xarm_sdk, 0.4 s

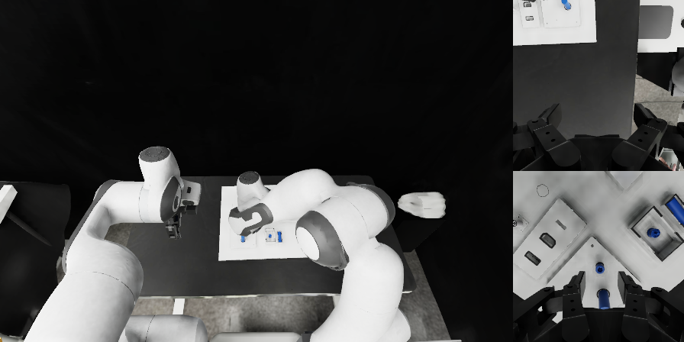R 450 17 68, -2 -1 -100, -70 -71 2, 39. L 331 247 307, -2 1 -100, -100 1 2, 85. Camera -111 21 1093, 65 -3 -76, -2 -100 2
right.set_servo_cartesian([450.1, 17.2, 67.9, 178.8, 0.6, -44.7])
right.set_gripper_position(390)
left.set_servo_cartesian([331.2, 246.5, 307.3, 179.1, 0.6, -90.7])
left.set_gripper_position(850)

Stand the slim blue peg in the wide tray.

right.set_servo_cartesian([454.9, 15.2, 50.4, 180.0, -0.2, -43.6])
right.set_gripper_position(391)
